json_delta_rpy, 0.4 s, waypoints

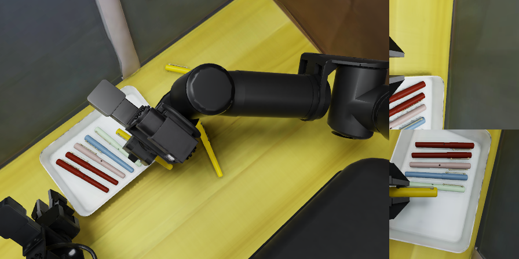R 350 41 112, 29 21 -93, 28 -95 -13, 15. L 374 255 93, 69 -4 -73, 3 -100 8, 24. Camera 169 37 857, 17 -14 -98, -63 -77 0

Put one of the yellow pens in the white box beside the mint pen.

{"right": {"position": {"x": 54.0, "y": 9.2, "z": -35.6}, "rotation": {"roll": -0.6, "pitch": -0.1, "yaw": -5.0}, "grip": 0.07}, "left": {"position": {"x": 6.0, "y": -22.0, "z": -23.2}, "rotation": {"roll": -1.3, "pitch": 0.2, "yaw": 0.1}, "grip": 0.21}}
